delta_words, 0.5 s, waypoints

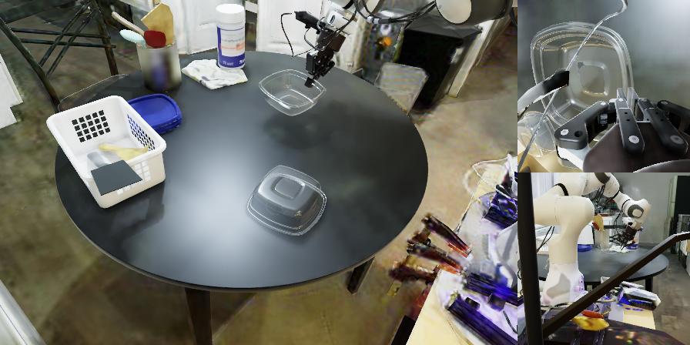R 175 545 988, -37 89 -27, 66 46 60, 12. Camera 639, 2 69 73, 100 -3 0

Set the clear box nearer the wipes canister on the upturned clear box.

R right 10 up 14 near 16 tipnear 2 tipright 2 close 12
